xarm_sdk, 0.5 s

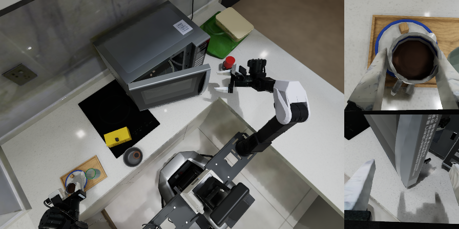R 347 -399 205, 78 54 -31, 57 -82 0, 89. L 428 462 77, 79 -11 -60, -13 -99 2, 52. Camera 164 69 926, 26 -23 -94, -66 -75 0
right.set_servo_cartesian([346.7, -399.2, 205.4, 179.2, -71.7, 35.8])
right.set_gripper_position(748)
left.set_servo_cartesian([428.3, 461.9, 77.5, 178.2, -53.4, -5.9])
left.set_gripper_position(437)

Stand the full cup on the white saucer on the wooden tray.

right.set_servo_cartesian([346.6, -399.4, 205.4, 179.2, -71.7, 35.8])
right.set_gripper_position(759)
left.set_servo_cartesian([426.0, 467.7, 74.1, 179.2, -53.7, -5.3])
left.set_gripper_position(91)
